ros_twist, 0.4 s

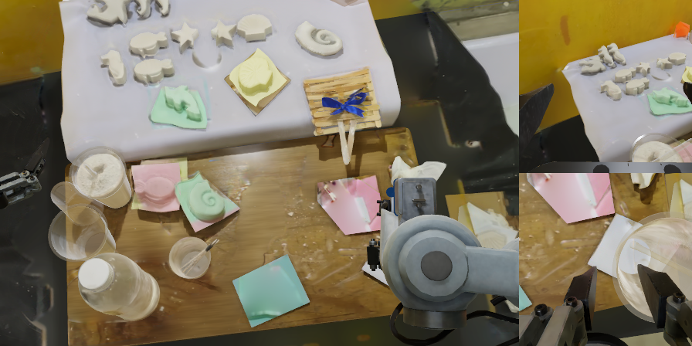R 293 -193 120, 23 -11 -97, -2 -99 11, 36. L 424 342 274, 93 -23 -27, -25 -97 -2, 101. Camera 131 -4 910, 34 2 -94, 1 -100 -1

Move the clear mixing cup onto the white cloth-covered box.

right_twist: {linear: {x: 0.001, y: -0.001, z: -0.025}, angular: {x: -0.01, y: 0.00, z: -0.01}}
right_gripper: {position: 0.000}
left_twist: {linear: {x: 0.000, y: 0.000, z: 0.000}, angular: {x: 0.00, y: 0.00, z: 0.00}}
left_gripper: {position: 0.101}
